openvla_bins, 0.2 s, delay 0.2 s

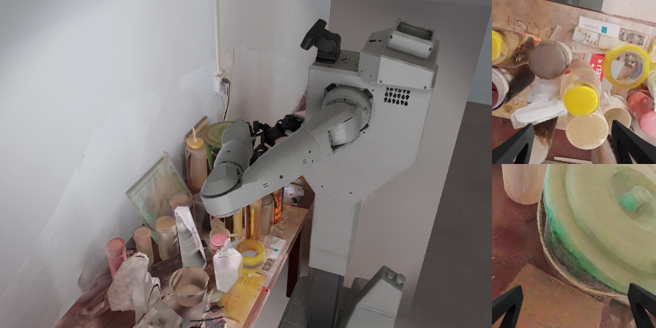R 41 -92 2235, -73 36 58, 3 -83 56, 90. L 23 56 1851, 19 82 54, -20 57 -80, 66. Camera 1373, 0 -83 -56

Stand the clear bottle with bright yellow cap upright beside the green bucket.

128 128 128 128 128 128 253 129 129 128 128 128 128 187
